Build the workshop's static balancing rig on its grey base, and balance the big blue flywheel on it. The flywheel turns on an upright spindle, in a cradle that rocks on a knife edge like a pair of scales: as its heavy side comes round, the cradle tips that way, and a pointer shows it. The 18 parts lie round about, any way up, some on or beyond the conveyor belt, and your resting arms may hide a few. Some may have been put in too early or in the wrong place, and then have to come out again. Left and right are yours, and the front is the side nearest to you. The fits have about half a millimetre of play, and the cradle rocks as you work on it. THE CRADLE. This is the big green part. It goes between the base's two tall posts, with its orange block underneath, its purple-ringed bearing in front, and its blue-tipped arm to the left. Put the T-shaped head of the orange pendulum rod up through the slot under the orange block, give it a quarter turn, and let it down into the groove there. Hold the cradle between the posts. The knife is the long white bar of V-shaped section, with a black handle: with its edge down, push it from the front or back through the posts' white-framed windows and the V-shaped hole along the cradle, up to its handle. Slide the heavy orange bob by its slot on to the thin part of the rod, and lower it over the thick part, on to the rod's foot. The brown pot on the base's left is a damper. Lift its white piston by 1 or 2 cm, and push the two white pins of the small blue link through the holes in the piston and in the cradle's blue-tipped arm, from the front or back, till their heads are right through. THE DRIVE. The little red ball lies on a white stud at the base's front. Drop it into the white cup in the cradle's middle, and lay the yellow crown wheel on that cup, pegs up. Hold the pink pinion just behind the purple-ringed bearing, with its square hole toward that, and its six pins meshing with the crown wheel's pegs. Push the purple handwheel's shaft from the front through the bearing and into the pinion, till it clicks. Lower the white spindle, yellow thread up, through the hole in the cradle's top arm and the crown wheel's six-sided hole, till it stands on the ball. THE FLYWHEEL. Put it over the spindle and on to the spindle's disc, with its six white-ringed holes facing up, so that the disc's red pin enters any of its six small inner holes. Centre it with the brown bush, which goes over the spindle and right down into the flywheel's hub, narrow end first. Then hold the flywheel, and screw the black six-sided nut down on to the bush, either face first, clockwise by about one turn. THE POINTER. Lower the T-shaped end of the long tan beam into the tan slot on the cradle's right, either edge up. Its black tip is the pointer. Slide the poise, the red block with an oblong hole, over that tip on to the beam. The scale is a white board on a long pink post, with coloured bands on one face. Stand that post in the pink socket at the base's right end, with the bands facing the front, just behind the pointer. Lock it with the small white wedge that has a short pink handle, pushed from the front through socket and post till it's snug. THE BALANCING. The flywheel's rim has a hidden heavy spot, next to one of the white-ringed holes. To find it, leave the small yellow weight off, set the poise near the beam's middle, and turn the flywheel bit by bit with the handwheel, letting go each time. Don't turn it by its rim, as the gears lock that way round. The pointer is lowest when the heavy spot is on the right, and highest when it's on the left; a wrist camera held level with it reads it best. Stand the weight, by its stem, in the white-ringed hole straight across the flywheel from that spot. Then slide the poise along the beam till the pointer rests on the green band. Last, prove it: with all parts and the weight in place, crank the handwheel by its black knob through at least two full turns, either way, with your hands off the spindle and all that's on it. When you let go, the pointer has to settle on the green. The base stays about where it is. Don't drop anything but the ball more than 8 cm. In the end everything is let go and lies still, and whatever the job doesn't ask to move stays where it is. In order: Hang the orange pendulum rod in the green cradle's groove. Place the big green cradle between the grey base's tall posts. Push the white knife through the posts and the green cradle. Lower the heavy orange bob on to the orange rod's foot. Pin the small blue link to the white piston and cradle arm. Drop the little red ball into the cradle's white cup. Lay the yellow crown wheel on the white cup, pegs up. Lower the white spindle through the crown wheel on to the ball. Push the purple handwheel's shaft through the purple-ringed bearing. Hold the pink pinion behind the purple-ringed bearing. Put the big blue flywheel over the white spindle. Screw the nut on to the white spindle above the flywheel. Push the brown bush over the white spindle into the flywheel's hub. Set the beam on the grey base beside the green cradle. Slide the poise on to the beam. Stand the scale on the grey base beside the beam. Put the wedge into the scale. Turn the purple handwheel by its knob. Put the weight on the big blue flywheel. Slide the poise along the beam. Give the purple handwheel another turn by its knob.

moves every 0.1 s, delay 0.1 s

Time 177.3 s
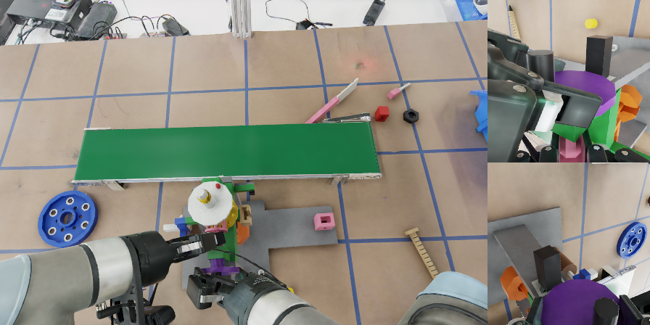C566 R482641259449578536415447494072 L483640273562571531426567496022

R501500501500501500514 L501500500499500499511
R500500501500500500514 L501499500500500499506
hold
hold
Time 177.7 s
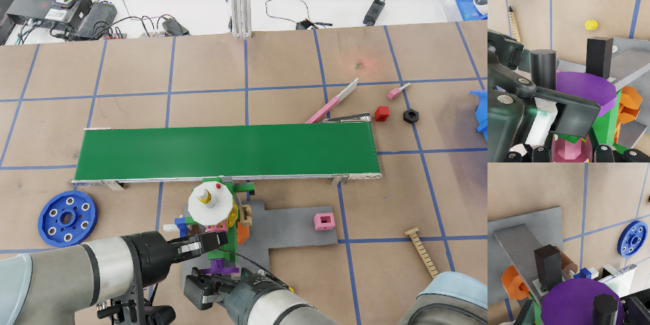C566 R482641260449578537415448495086 L483640273563571531426567495032

hold
hold
hold
R504495498 L495495498
R507490496 L491490496
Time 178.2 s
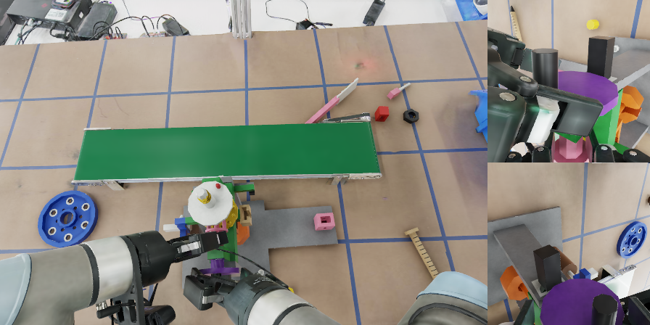C566 R482641260449578536415447494086 L483640273563571531426567496032

R514478491 L480480492
R521468487 L471469489
R526468489500502500500 L466467495498498502500
R530471493499503499500 L463468502497497503500
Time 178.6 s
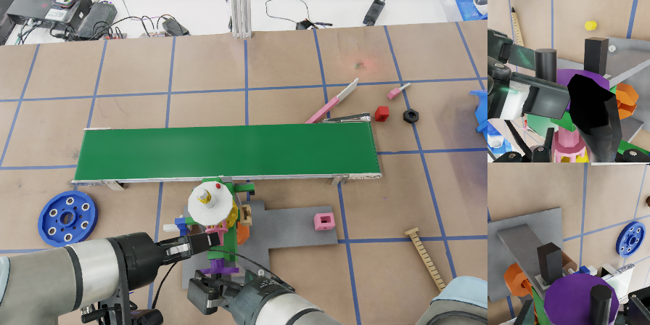C566 R485635258449578536415447494086 L478635272563571531426567495032

R533483504498505499500 L461478514495494505528
R535493514496506498500 L459488525494491507528
R544506530494510498470 L447503536491486510528
R551515542492512497470 L435515544489482513528
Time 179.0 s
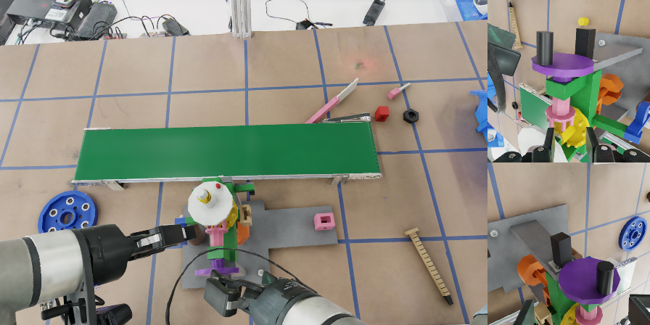C566 R493631259452579537414448499086 L468630275558575532424564488046

R561524554491515497470 L422526545487479515514
R568529561490517496490 L411534544485477516500
R573532566489519496482 L403540537484476517500
R576533569488520496500 L398544531483475517500
